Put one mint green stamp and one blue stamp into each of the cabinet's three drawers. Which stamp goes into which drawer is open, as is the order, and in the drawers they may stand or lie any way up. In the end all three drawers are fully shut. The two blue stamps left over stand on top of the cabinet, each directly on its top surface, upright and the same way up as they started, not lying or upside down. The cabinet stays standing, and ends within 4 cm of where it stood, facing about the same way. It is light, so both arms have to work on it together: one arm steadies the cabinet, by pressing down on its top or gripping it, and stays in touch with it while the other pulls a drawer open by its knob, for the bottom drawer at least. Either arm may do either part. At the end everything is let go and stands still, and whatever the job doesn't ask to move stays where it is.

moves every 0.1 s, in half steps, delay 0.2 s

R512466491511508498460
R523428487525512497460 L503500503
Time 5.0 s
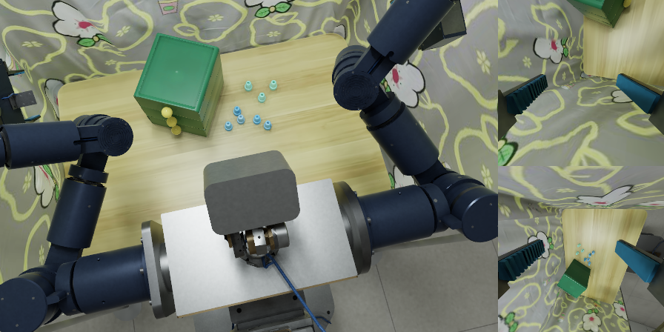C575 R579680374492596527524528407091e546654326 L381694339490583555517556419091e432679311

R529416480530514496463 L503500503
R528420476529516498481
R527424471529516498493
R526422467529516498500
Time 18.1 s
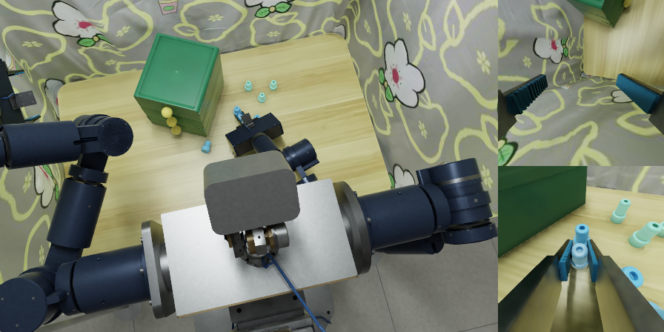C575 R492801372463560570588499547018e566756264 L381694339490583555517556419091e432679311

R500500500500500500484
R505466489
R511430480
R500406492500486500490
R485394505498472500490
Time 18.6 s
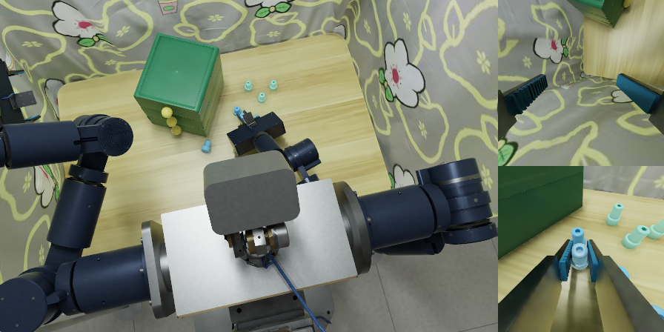C575 R494796372464561571588499547018e566756264 L381694339490583555517556419091e432679311

R474392525500468502490e505520597
R467394536500468502490e495510620
R470394542500468500490
R468394542500468502490
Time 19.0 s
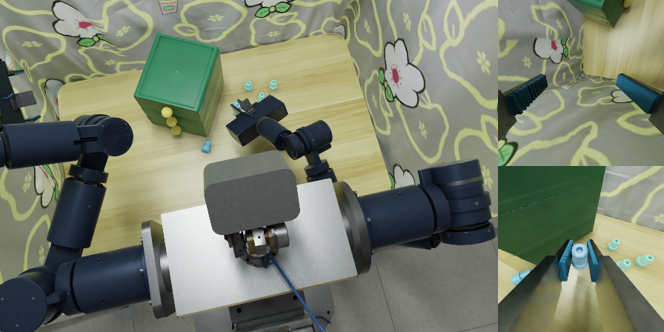C575 R489775373450561561577499564018e565756275 L381694339490583555517556419091e432679311

R468394544502468502490
R469394544502468500490
R473394545500480500490e479440618
R475392546500490502490e479432602
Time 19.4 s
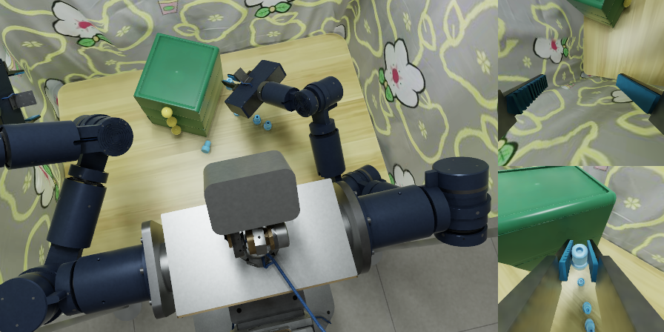C575 R483753382437561548560499580017e561751300 L381694339490583555517556419091e432679311

R486438526
R496480507
hold
hold
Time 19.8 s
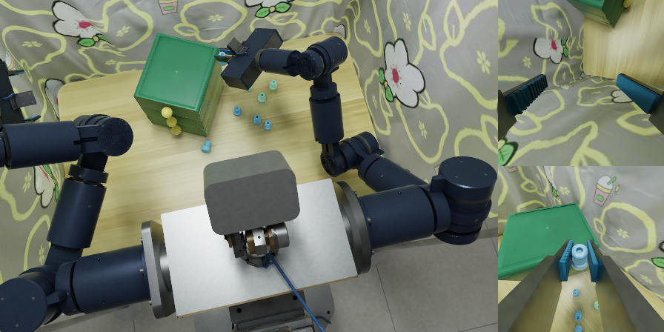C575 R479736390433560543554500584017e557741317 L381694339490583555517556419091e432679311

hold
R490502500e498498502
R464502504e491490504
R433504507e481478510
R410508508500498502490e475470513
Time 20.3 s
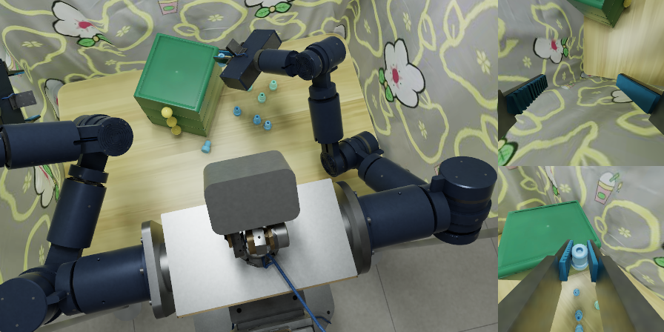C575 R477737390433561542554500584017e556740317 L381694339490583555517556419091e432679311

R400514506e473466512
R403516503e473466512
R418518502502500498490e475468511
R440518501e482474508
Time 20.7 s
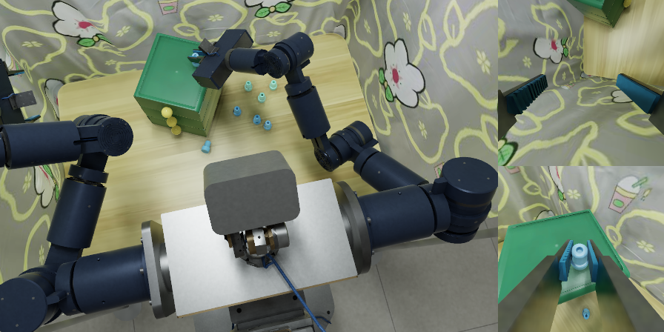C575 R458740391432561541553502585017e552735320 L381694339490583555517556419091e432679311

R463510500e489484504
R485504501e496494501
hold
hold
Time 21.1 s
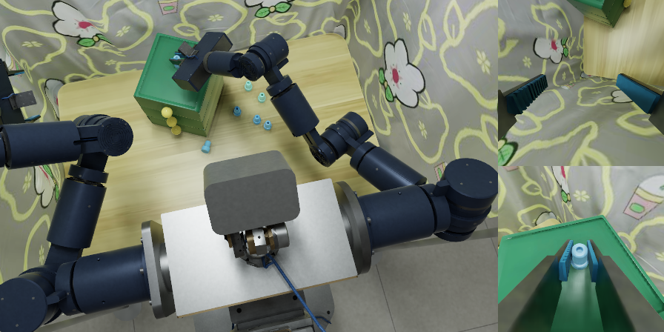C575 R447743391432561542553501585017e548730321 L381694339490583555517556419091e432679311

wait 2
R500500500502500500526
R500500500502502498526
R500500500500502500515
hold
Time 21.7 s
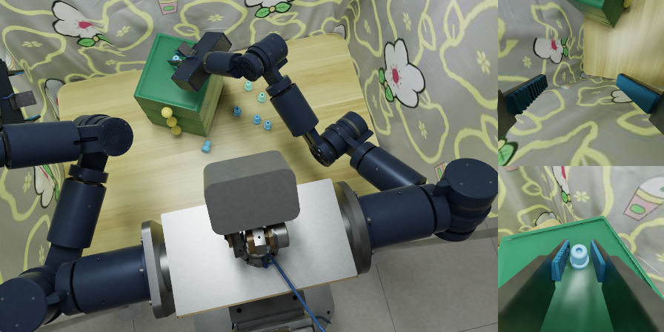C575 R447743391433561542553500585035e548730321 L381694339490583555517556419091e432679311

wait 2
R512480492
R523460487
R548438480500510500500
R566424472500518500500
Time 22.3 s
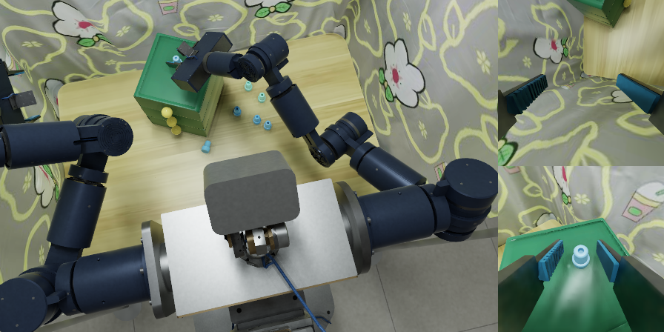C575 R448740389432560543553500585043e548730321 L381694339490583555517556419091e432679311

R578424473500522498500
R584428474500522498500
R585428470500522500500e501490513
R583428468500522500500e498484518
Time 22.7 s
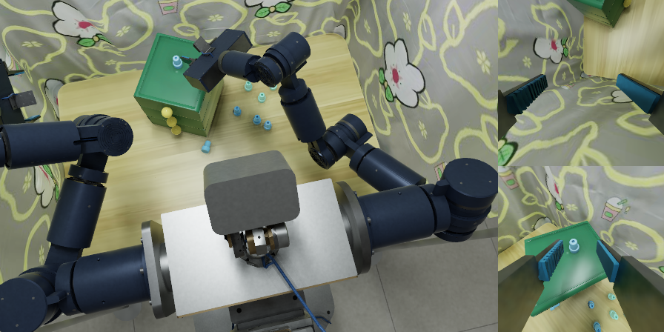C575 R463725384439561551564499577043e548730320 L381694339490583555517556419091e432679311

R547458482502512498500
R509492496
hold
hold
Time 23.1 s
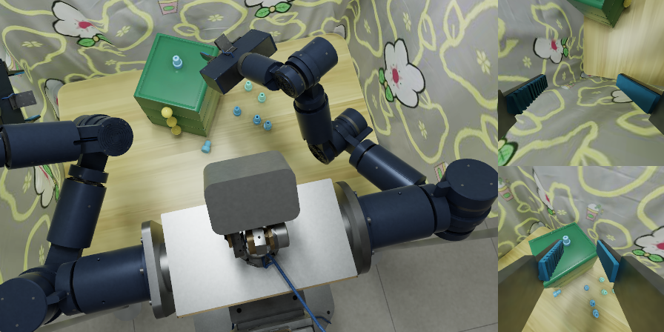C575 R476713380445560558573499569042e547728322 L381694339490583555517556419091e432679311

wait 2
R504516509500504502500e507512497
R518560531500516502500e525540489
R536620549500528500500e550574477
R551672546500534498500e575600458
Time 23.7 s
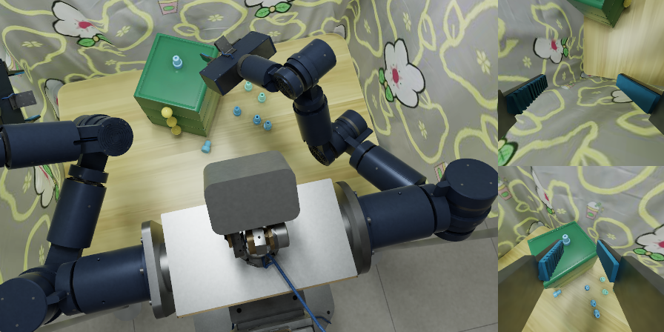C575 R476717381447560559575500567042e549731320 L381694339490583555517556419091e432679311

R557706519500530498500e593610435
R556722478503522497500e607608416
R551720438501512496500e610592402
R543696409e604570401
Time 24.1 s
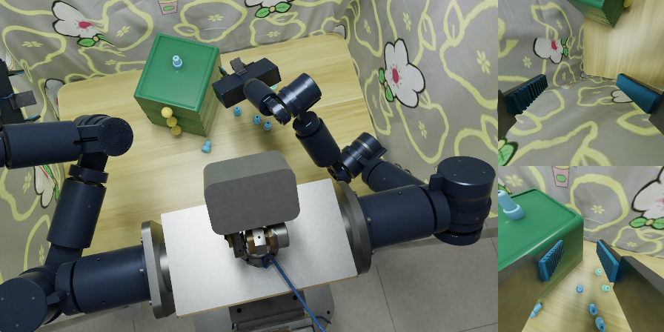C575 R486753387461560570588500548042e565750310 L381694339490583555517556419091e432679311

R529644408498496500500e582544420
R517590432496494499500e553524446
R509536471e521508478
R501506494
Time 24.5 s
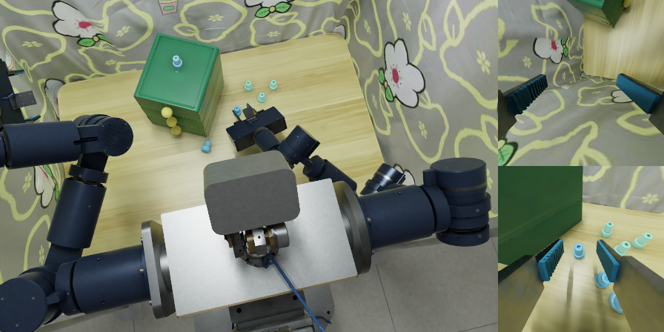C575 R494789370464561571589499546042e583764293 L381694339490583555517556419091e432679311

hold
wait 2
R489512512e499498514
R471536539e491490549
R467552564e489482575
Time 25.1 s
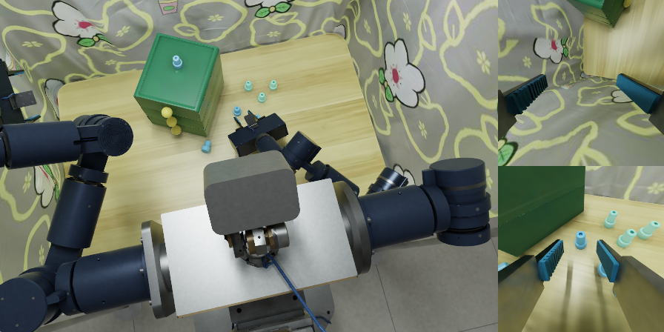C575 R494792369463561570588500547042e585764292 L381694339490583555517556419091e432679311

R478538561e492484564
R491512529e496492528
R497502505
hold
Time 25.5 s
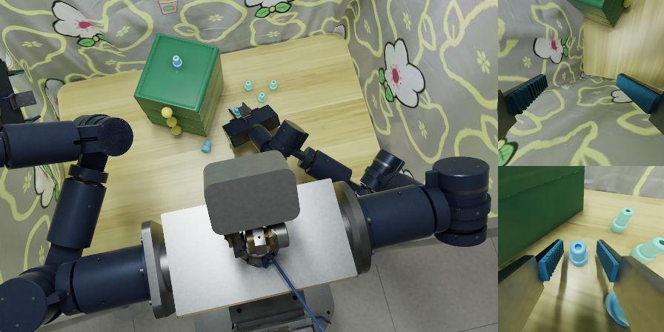C575 R489800379463561570588499547042e583762303 L381694339490583555517556419091e432679311

hold
hold
R500500500500500500460
R500500500500500500460
R500498500500500500476
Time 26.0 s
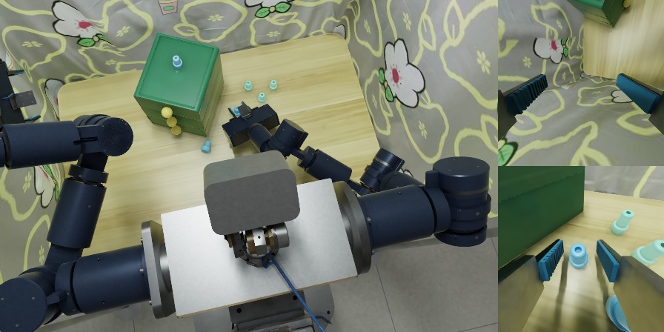C575 R489800379463561570588499547033e583761303 L381694339490583555517556419091e432679311

R500500500500500500484
R500500500500500500484
R500500500500500500484
R506458491
R511414480
R502396480500486502490
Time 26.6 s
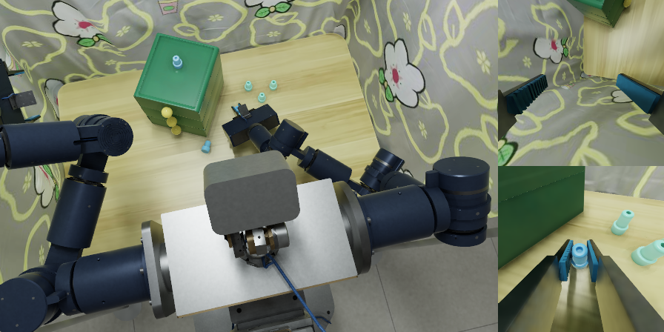C575 R489799379463561570588499547018e584761304 L381694339490583555517556419091e432679311

R493392484502472502490
R485394493500482502490
R477390501
R468388505
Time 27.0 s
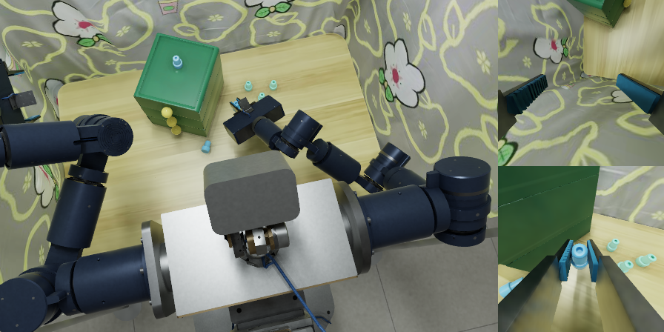C575 R489778375455561566582499557018e584759309 L381694339490583555517556419091e432679311

R466392505
R466388505
R468388507
R467388509
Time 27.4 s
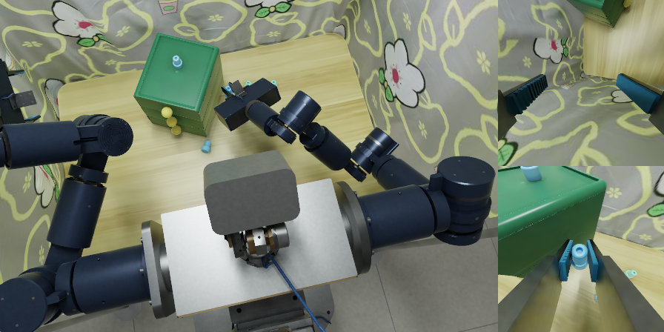C575 R483754376454560565582500558018e571751317 L381694339490583555517556419091e432679311

R467388509
R481434504
R494482501e485490495
Re494504490
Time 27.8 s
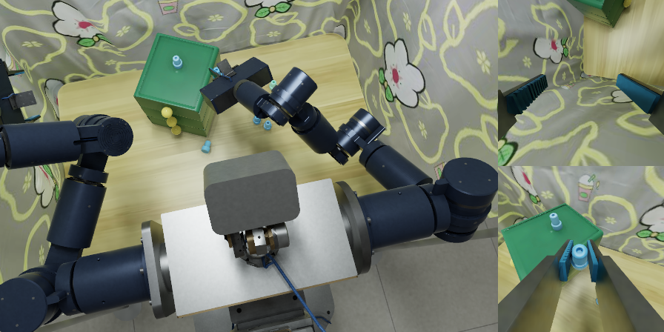C575 R476732378453560565581501558017e558738324 L381694339490583555517556419091e432679311

hold
hold
hold
R490504506e497498497
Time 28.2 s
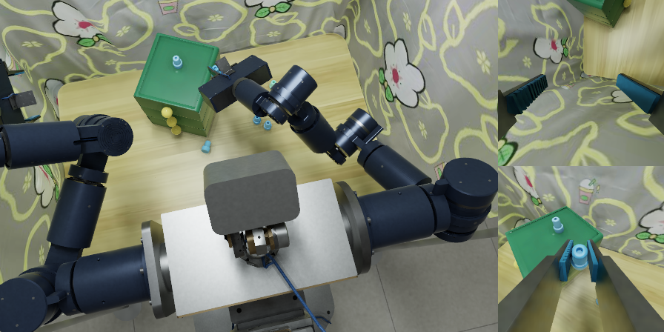C575 R476731378454560565581500558017e557737324 L381694339490583555517556419091e432679311

R467518521e489494495
R443536534e483492492
R434548538e480490489
R441548534e481490492
R461534520e487492495
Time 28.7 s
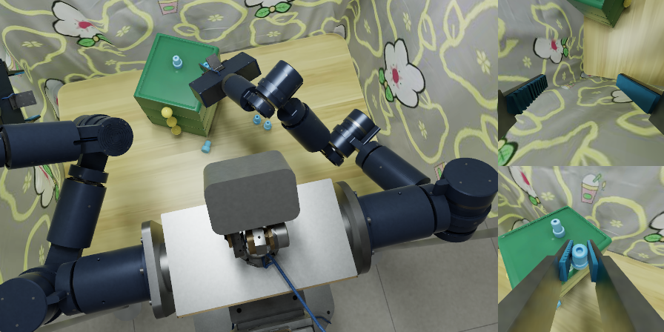C575 R468737383454561565582501558017e555736323 L381694339490583555517556419091e432679311

R484512507e493496496
hold
hold
hold
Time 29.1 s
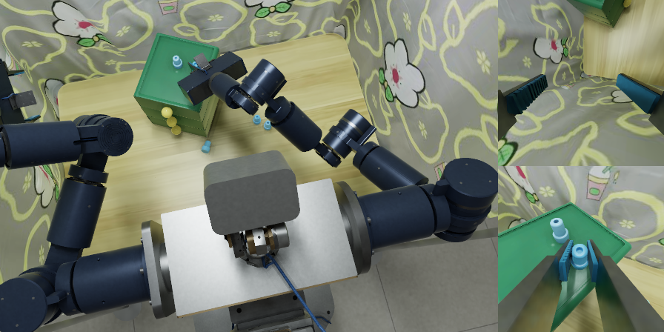C575 R461743387454561565581500558017e552735321 L381694339490583555517556419091e432679311

hold
R500500500500500498526
R500500500500500498526
R500500500500500500516
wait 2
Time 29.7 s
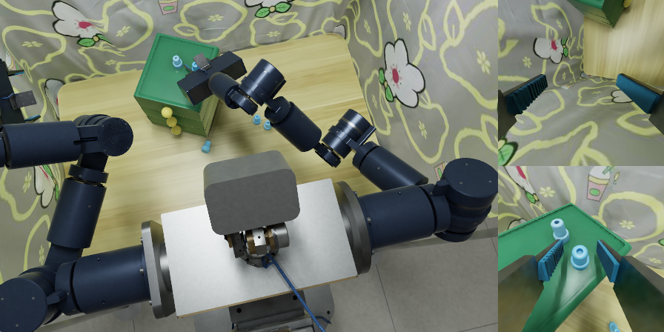C575 R461742387454561565582500558043e552735321 L381694339490583555517556419091e432679311

hold
R512470482
R527440463
R496424444502484500500
R464424432504470501500
R475452457502482502500
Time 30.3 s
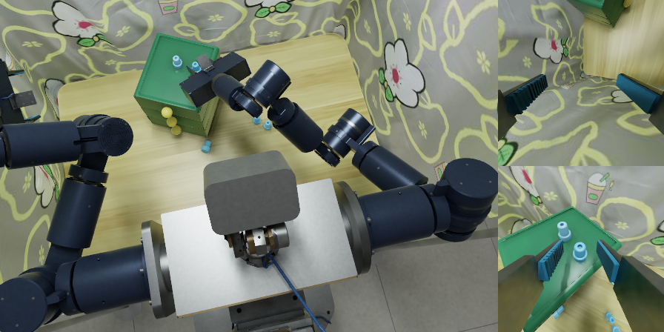C575 R463735382453561564580499560043e551734322 L381694339490583555517556419091e432679311

R494486488e492500490
Re496504491
hold
hold
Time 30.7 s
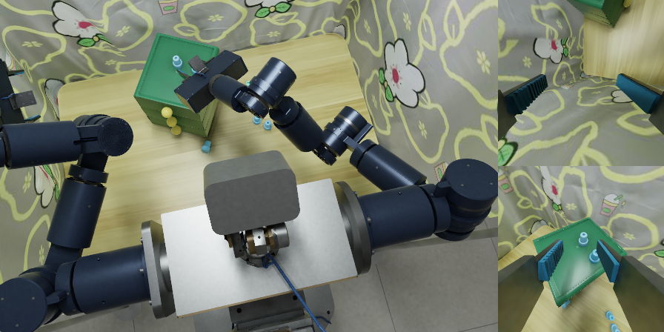C575 R460726375446559560573499568043e549731322 L381694339490583555517556419091e432679311

hold
R484522498e504506499
R449574497e509516496
R433616497e513524495
R451600497e513520497
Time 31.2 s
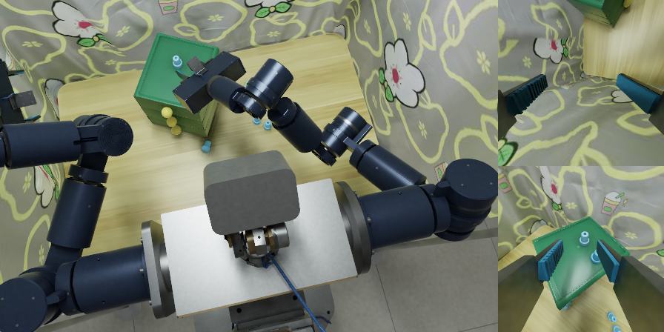C575 R457730375446559560574499568043e549731321 L381694339490583555517556419091e432679311

R480546498e508510500
R496508499
hold
hold
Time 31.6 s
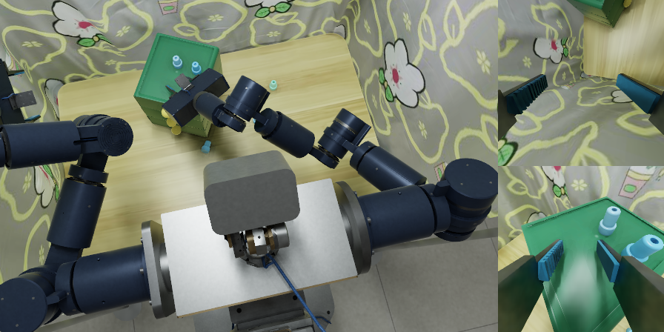C575 R448746374446560559573499568043e550734320 L381694339490583555517556419091e432679311

hold
R502502500
R502504500
R502504500
R502506500
R502506500e502512484
R502506500e500514482
R502504500
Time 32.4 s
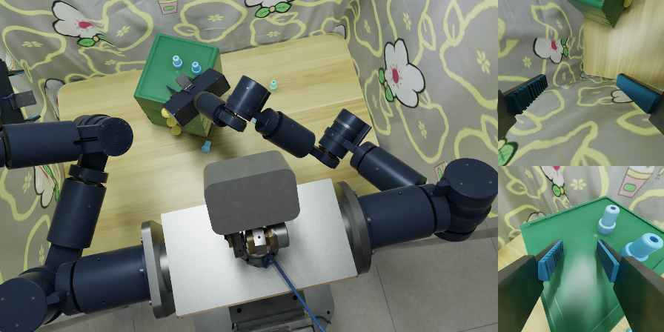C575 R449747374446560559573499568043e551735320 L381694339490583555517556419091e432679311

R500500500
hold
hold
hold
R502502500
R502504500
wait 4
L498502502e500502500
L490508506501498504500e500514502
L480516514500496508500e500528502
L473526521500496510500e498542502
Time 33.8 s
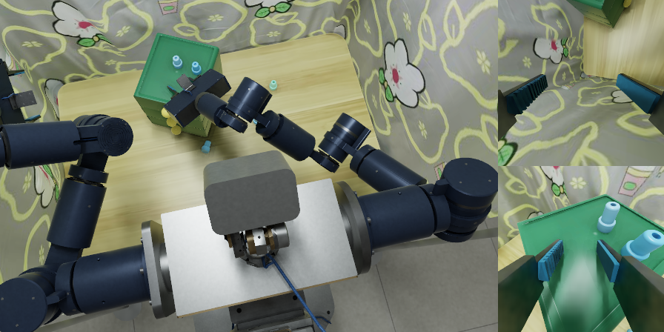C575 R449747374446559560573499568043e551736318 L380695340490583555517556419091e432680311

L466534525503494515500e498556502
L462538530504494517500e498570498
L461544534504494519500e497578493
L461548536506496520500e499588487
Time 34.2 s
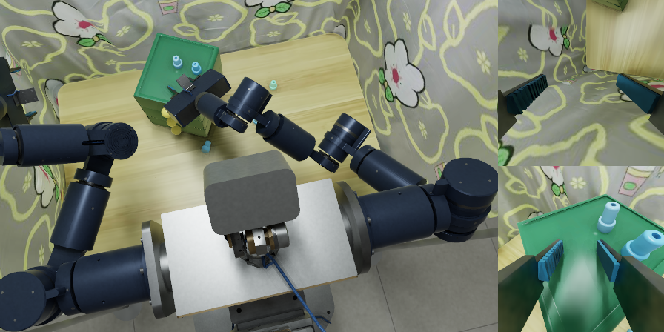C575 R449747374446559560573499568043e551736318 L374700345480581556515559420091e432690311

L466550540508498520500e501594478
L476548542510498521500e503598468
L488550542512502521500e506606456
L501552541514504518500e508606444
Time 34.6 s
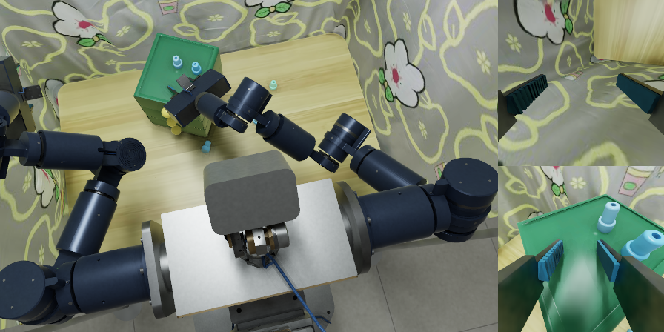C575 R449747374446559560573499568043e551736318 L367710353467573560508565424091e432709307

L517554541517508514500e511606433
L534554539518512510500e513600423
L552556532521514507500e516594411
L568554524522516501500e517588399
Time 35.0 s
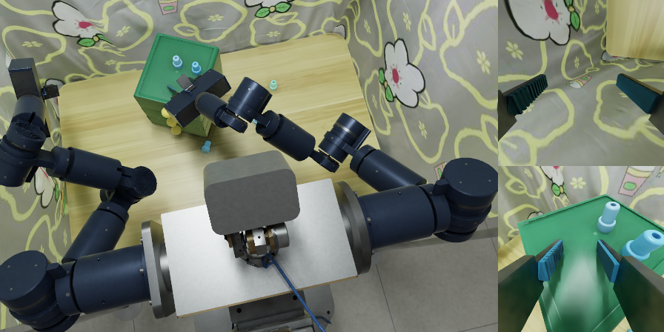C575 R449747374446559560573499568043e551736318 L368720362461561569496574433091e434730295

L585552515522518493500e518574395
L595550505521518488500e519562389
L604546495520518482500e520550386
L604538485520518476500e519536387
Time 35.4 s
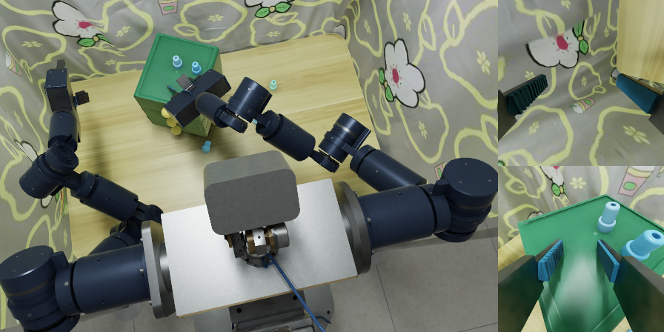C575 R449747374446559560573499568043e551736318 L384730367471547583490585448091e438747274

L606532475519518471500e519526387
L602524468515516469500e518516391
L595518462514512466500e517506397
L585510458512510466500e518498402
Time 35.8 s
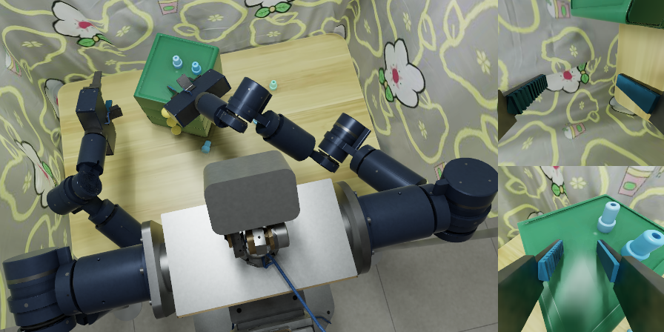C575 R449747374446559560573499568043e551736318 L406737364491538592501593462092e442755250

L575506459509508467500e516492413
L559502464507506469500e512488429
L549498466504504472500e510486439
L537498472503504478500e509488453
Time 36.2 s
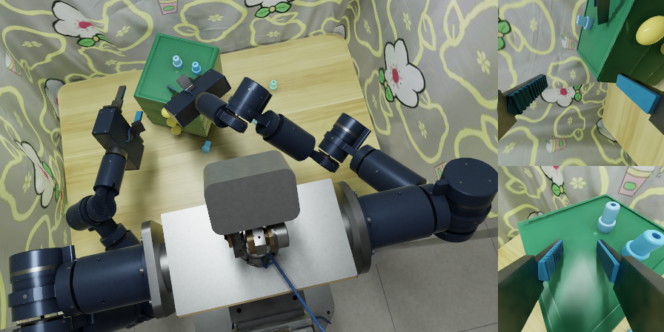C575 R449747374446559560573499568043e551736318 L424738356505530595522593470092e445755231

L523498481502502484500e506490466
L513498489502500490500e503494478
L505500495e500498490
hold
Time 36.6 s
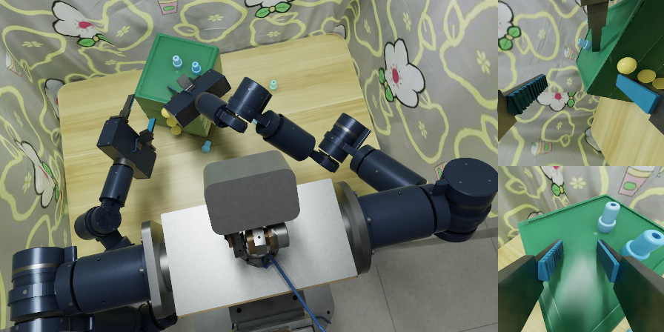C575 R449747374446559560573499568043e551736318 L430737351511526596535589472092e447753222

hold
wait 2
L508504500500500492500e501498494
L527516500502500474500e500492473
L542536495502498453500e498486446
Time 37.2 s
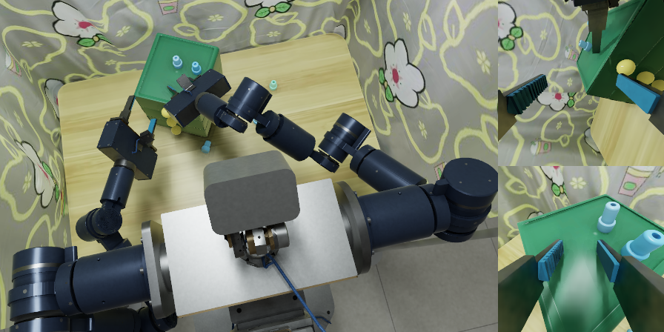C575 R449747374446559560573499568043e551736318 L431737350512525596537589472092e447752219

L540560485498492438500e497478430
L524578475493486433500e498472428
L509582469488482442500e498472438
L499562475490486463500e497480458
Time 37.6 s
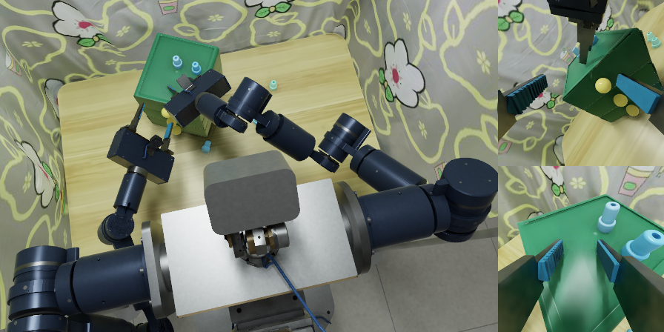C575 R449747374446559560573499568043e551736318 L439746348516520597568569475092e446749210

L499526487495494487500e498492483
L498504498
hold
hold
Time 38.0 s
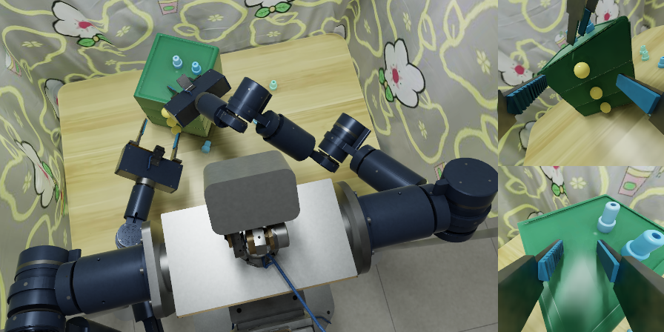C575 R449747374446559560573499568043e551736318 L439756344514522597583550477092e446746202

hold
hold
R500502500
hold
hold
hold
hold
hold
R500502500
hold
hold
hold
hold
hold
R500502500
hold
hold
hold
hold
hold
R500502500
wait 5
R500502500
hold
hold
hold
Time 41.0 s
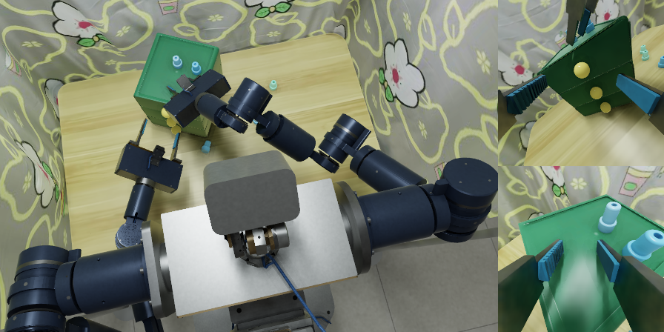C575 R449747374445559559573499568043e551737318 L439756344513522597583550477092e446746203

hold
L500512529e507510530
L507526586e529522589
L517518598e534518602
L513500552e519506551
L504498511
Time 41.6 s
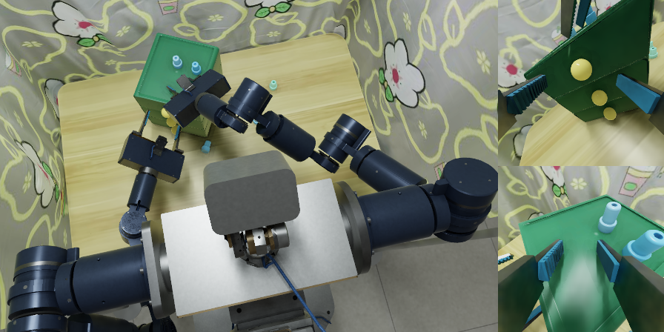C575 R449747374445559559573500568043e551737318 L440760355513522597583551477092e449748211

hold
hold
hold
L500500500502500500460
L500498500502500500460
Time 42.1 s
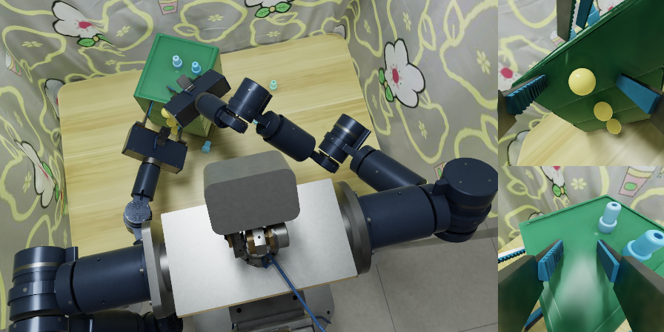C575 R449747374445559559573500568043e551737318 L441760359513521597583550477092e451749217

L500500500500500500460
L500500500500500500460
L500500500500500500460
L500500500500500500470
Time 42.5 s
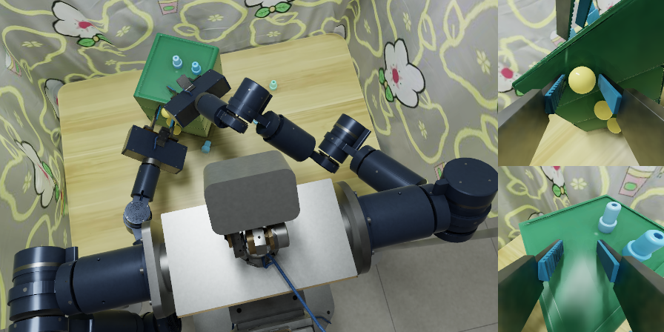C575 R449747374445559559573500568043e551737318 L441760359513521597583551477037e450749217

L500500500500500500470
L500500500500500500470
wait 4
L499500496e499500496
L494500482e496498481
L490500465504500501490e490494463
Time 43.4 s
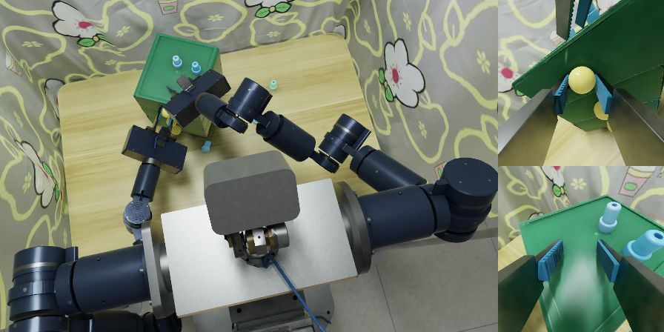C575 R449747374445559559573500568043e551737318 L441760359513521597583551477031e450749216

L487502448e484488443
L484502435504500501490e479482432
L482500426e476476423
L481500422502498500490e473468420
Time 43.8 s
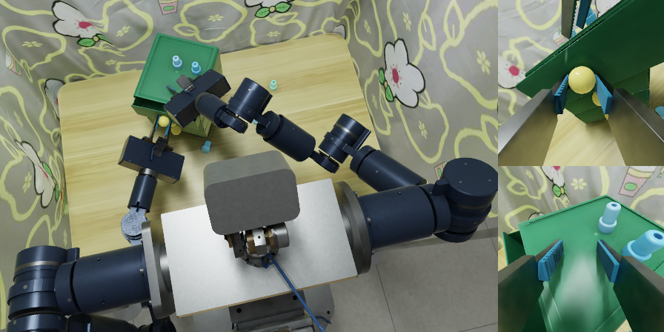C575 R449747374445559559573500568043e551737318 L439760350513519597583552478031e448747207

L481500422e473462420
L482502424e474460426
L483502431499498496490e474458435
L487502442497498495490e477462446
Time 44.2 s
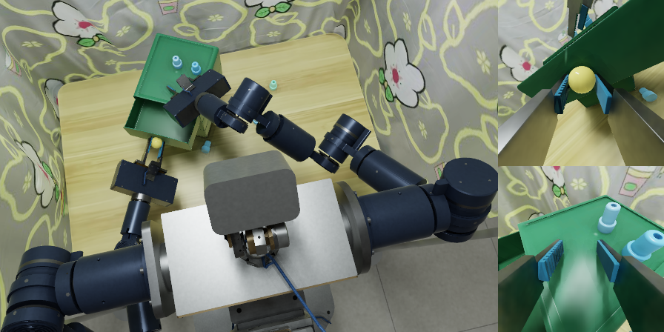C575 R449747374445559560573500568043e551737318 L435760334512518598582553480031e443740191

L489502457497498495490e482470461
L494502474e491480477
L498500489e496492491
hold
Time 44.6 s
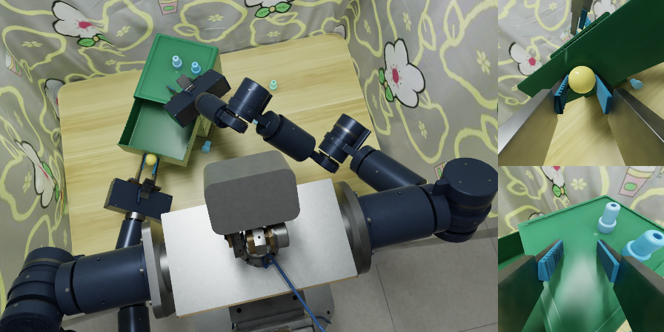C575 R449747374445559559573500568043e551737318 L432760323512519598583553480031e438733181

hold
hold
hold
R503478497500500500512
R506454493500500500512
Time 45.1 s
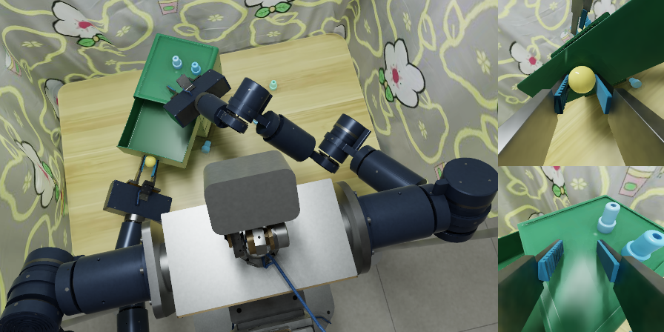C575 R449747374445559559573500568043e551736318 L432760322512519598583552480030e438733180

R520426486497488495500
R533404483494474490500
R521440490495484495500
R506482499e495496497
